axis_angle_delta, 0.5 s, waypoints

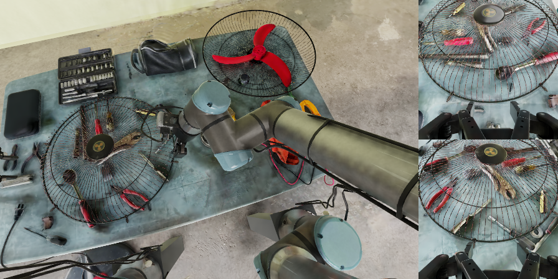R 396 65 124, 10 41 -91, 97 -24 0, 75. L 443 603 120, 1 -43 -90, -100 -4 0, 63. Camera 148 4 757, 33 -8 -94, -25 -97 0

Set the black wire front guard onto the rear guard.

right position: -0.8 0.3 -0.2; rotation: 0.95 -0.30 -0.05 0.3; gripper: 7.6
left position: 0.0 -0.1 0.0; rotation: 0.82 0.05 0.57 0.8; gripper: 6.3
